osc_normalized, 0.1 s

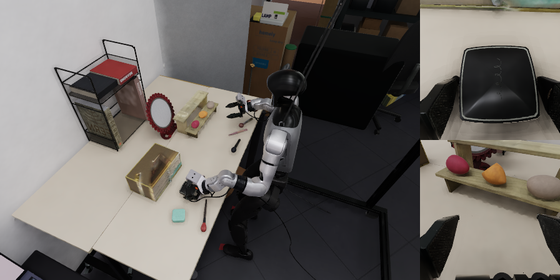R 303 -196 91, 89 35 -30, 37 -93 2, 82. L 310 303 10, 75 -2 -66, -2 -100 1, 81. Camera -14 859 974, 26 -65 -71, -93 -37 0

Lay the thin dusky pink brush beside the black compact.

[0.045, -0.030, 0.011, -0.008, 0.033, 0.002, -1.00, -0.004, -0.001, 0.054, 0.000, 0.000, 0.000, -1.00]
